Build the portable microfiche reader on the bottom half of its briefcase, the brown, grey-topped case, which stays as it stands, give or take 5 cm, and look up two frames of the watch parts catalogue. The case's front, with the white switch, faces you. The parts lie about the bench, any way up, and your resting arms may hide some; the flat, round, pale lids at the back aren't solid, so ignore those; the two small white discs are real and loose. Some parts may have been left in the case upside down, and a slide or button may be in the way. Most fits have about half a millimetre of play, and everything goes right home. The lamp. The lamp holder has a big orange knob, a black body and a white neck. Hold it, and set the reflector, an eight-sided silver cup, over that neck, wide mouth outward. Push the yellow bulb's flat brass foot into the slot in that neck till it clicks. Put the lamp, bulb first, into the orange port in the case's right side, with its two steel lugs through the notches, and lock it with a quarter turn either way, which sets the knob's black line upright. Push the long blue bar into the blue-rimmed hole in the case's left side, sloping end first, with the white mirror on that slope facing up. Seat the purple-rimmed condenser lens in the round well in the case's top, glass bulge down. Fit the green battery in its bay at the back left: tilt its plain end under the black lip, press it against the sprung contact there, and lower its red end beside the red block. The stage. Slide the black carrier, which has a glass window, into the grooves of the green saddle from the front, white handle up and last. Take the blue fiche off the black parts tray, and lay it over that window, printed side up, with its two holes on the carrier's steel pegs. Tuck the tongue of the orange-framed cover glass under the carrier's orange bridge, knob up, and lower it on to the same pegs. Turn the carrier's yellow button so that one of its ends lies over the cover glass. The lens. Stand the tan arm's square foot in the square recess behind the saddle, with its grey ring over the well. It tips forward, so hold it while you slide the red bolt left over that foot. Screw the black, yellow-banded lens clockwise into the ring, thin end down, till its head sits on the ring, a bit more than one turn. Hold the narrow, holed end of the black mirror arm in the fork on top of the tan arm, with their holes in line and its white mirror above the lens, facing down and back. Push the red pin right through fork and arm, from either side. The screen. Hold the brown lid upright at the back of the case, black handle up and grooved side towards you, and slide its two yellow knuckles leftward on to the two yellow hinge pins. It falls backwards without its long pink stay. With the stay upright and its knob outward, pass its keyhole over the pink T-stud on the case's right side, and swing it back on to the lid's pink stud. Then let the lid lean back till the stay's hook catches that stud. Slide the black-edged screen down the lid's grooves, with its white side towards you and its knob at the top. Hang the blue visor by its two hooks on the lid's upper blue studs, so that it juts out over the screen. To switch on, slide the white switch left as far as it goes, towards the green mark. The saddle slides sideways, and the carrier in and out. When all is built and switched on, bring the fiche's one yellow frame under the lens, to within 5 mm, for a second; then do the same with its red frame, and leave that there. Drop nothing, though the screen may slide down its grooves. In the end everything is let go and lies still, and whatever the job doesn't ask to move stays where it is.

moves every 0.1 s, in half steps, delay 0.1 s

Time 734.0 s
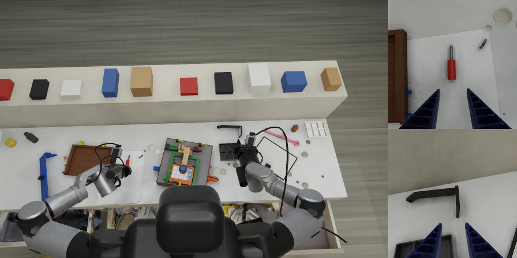C566 R567820383497550586599514495033e603741283 L418825347507587549599499487039e379728271

R501516514
R499512514
R499510512
R497508510
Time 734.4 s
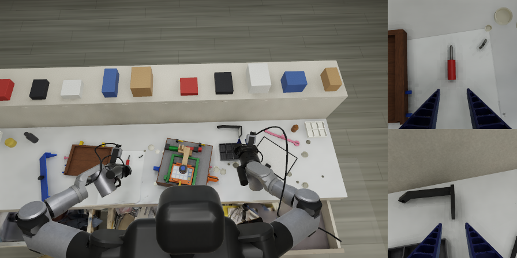C566 R568824385498550586599514495033e601743283 L418825347507587549599499487039e379728271

R499508510502498500500
R497508510
R500508506
R498504502
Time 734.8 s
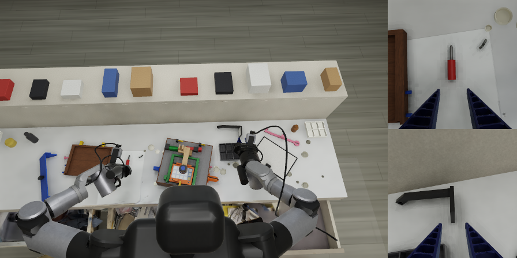C566 R569825387497550587599514495033e599745284 L418825347507587549599499487039e379728271

hold
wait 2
R496502506
R497506510
R497506512
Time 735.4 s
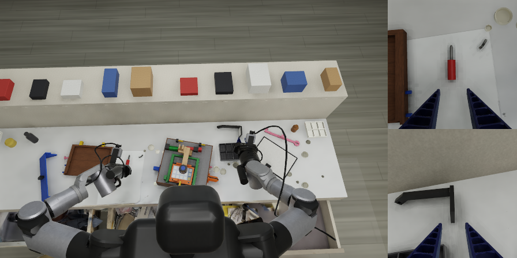C566 R568826388497550587599514495033e599745284 L418825347507587549599499487039e379728271

R499506512
R497504514
R497504514
R498504508
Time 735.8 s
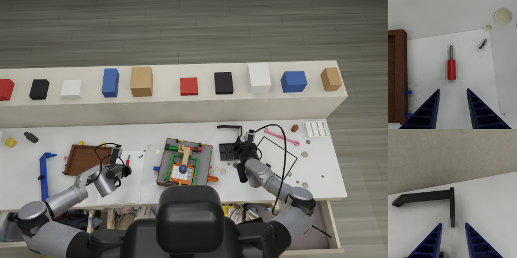C566 R568827390497550587599514495033e597747286 L418825347507587549599499487039e379728271

R498504506
R497506510
R497506512
R499506512
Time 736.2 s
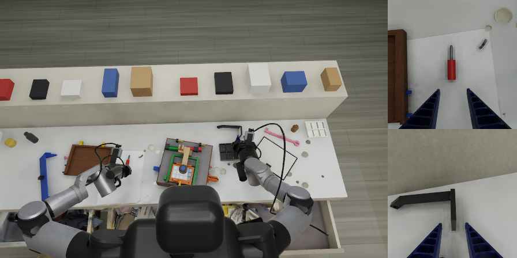C566 R568829392497550587599514495033e595748287 L418825347507587549599499487039e379728271

R499504512
R497504514
R497504514
R499506512
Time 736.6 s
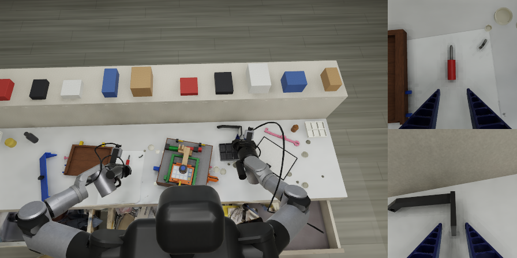C566 R568830394497550587599514495033e593749288 L418825347507587549599499487039e379728271

R499504510
R499504510
R497504512
R499506514
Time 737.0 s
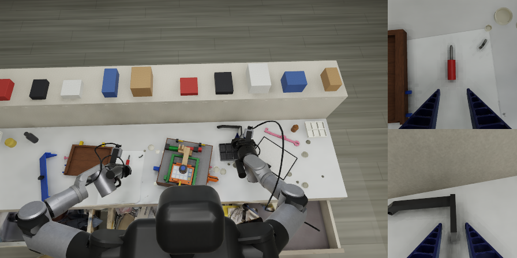C566 R568831396497550587599514495033e591750289 L418825347507587549599499487039e379728271

R499504510
R500500504
hold
hold
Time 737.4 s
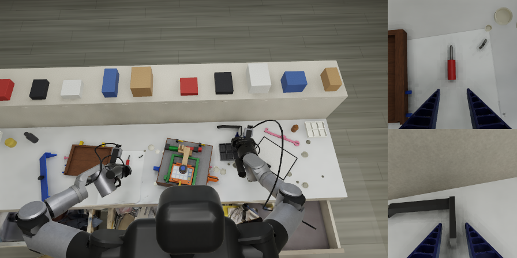C566 R568832398497550587599514495033e589750290 L418825347507587549599499487039e379728271

hold
R498500502500500500467
R498500500500500500467
R498500500500500500482
R500502500500500500494
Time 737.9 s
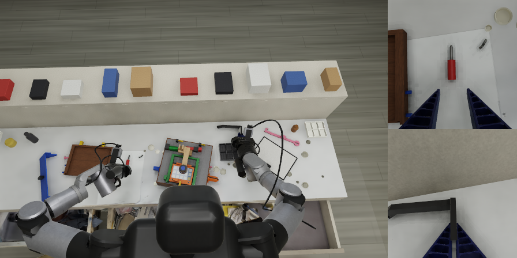C566 R568832398497549587599514496007e589750290 L418825347507587549599499487039e379728271

R500502500500500500494
R500500500500500500494
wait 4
R500476496
R500450494
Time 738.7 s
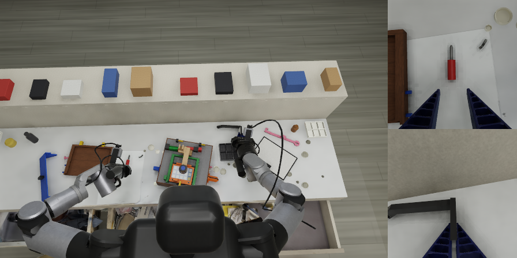C566 R568831398497550587599514495007e590749291 L418825347507587549599499487039e379728271

R499446476490506507494
R495456454477510513494
R493474442473510515494
R493486440473512517494
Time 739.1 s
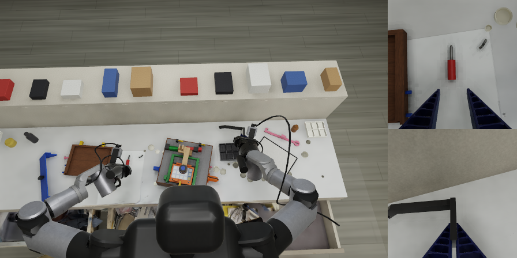C566 R569823392499557582598518488007e598739291 L418825347507587549599499487039e379728271

R497496438473514517494
R499494440473514515494e523464491
R499494438473514515494e521466489
R499492440473514517494
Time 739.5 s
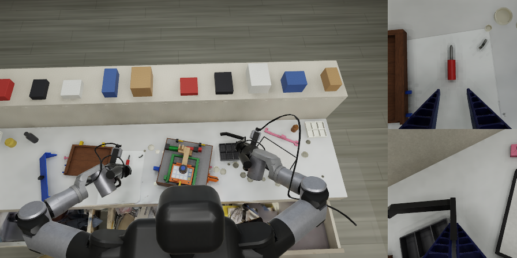C566 R569822377499575566592527471007e604727291 L418825347507587549599499487039e379728271

R501494440473514517494
R503494440473514517494
R503496438473514515494
R503494440473514515494
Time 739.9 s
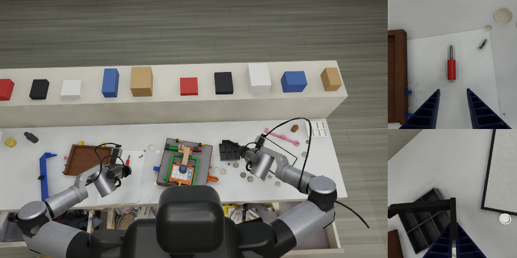C566 R569822363495587549584530455007e608720289 L418825347507587549599499487039e379728271

R501494440473514517494
R505494442473516517494
R505496440473516515494
R505496440473514515494e513494481
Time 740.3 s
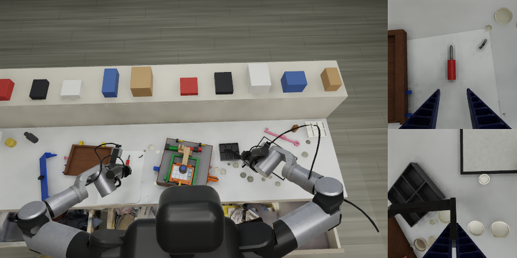C566 R569821349488595531574529440007e610715287 L418825347507587549599499487039e379728271

R505496438473514517494e513498479
R507496440473518517494
R509498440473516515494
R507498440473516515494
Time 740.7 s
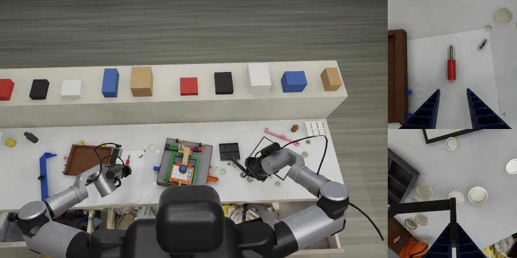C566 R569821335479597512564523427007e612713283 L418825347507587549599499487039e379728271

R507498438471516514494
R507496438471516516494
R507496440473516517494
R509498442473516515494
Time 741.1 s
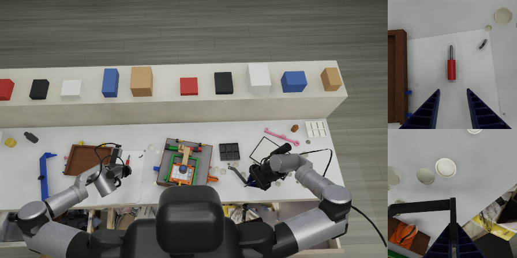C566 R570820322467594494553513416007e613714280 L418825347507587549599499487039e379728271

R506500466484510507494
R505504474488508505494
R502504468485508509494
R506508464485508509494
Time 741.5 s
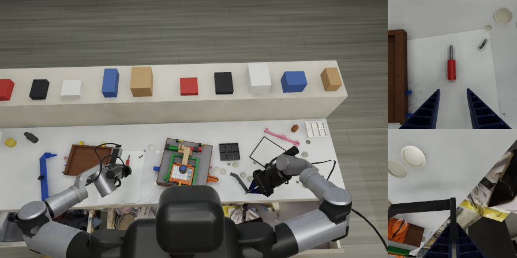C566 R570820313459590485545505411007e614715279 L418825347507587549599499487039e379728271

R503506476490506505494
R503510488494504502494
R500514496
R500516496
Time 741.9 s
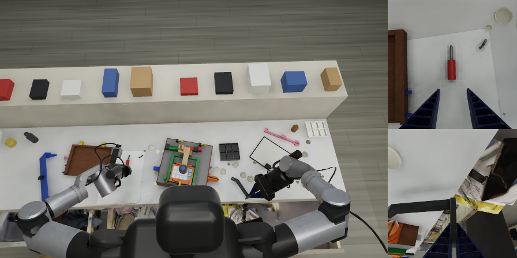C566 R571822309456588480542501409007e614717278 L418825347507587549599499487039e379728271

R500516498498500502494e498520498
R502514498e496520498
R502514500
R502512500
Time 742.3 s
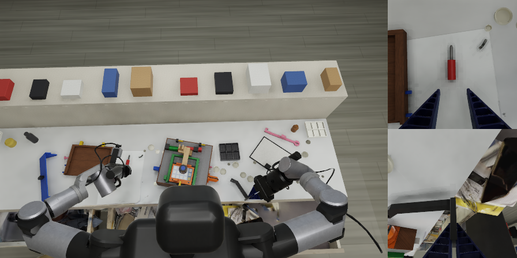C566 R571825308455587479542500409007e613720278 L418825347507587549599499487039e379728271

R500506500
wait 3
R502504500
R502506500
R500508500
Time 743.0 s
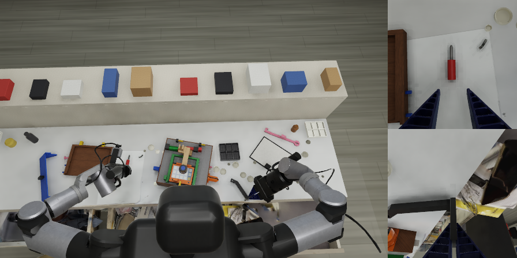C566 R571826308455587479542500409007e613722278 L418825347507587549599499487039e379728271

R500508500
R502506500
R502506500
R500508500
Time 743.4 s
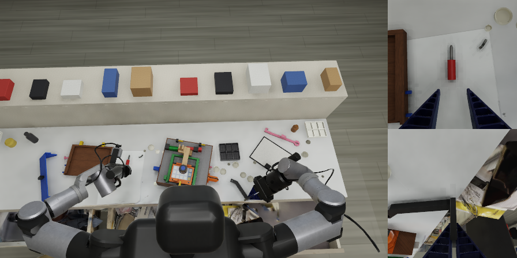C566 R571827308455587480542500409007e613722278 L418825347507587549599499487039e379728271

R500508500
R502508500
R502508500
R500500500
